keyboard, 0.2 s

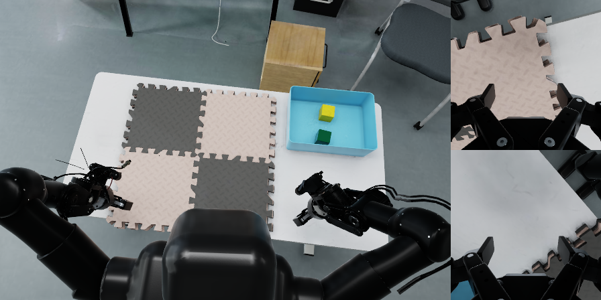R 297 1117 214, -3 99 10, -81 3 -59, 85. L -342 1096 245, 6 98 16, -93 0 36, 85. Camera 1219, 2 93 36, 100 -2 0

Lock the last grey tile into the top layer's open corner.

R> d20 r12 s14 i1 e9 j1
